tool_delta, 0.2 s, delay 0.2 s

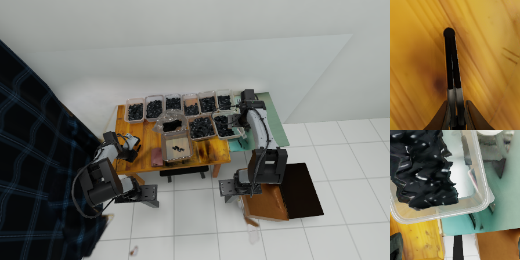R 213 797 469, 1 97 25, 100 0 -3, 97. L -363 937 370, 18 93 32, 92 -5 -40, 14. Camera 1428, -2 87 49, 100 2 0

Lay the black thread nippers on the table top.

R500500500500500500501 L502490504506504498524
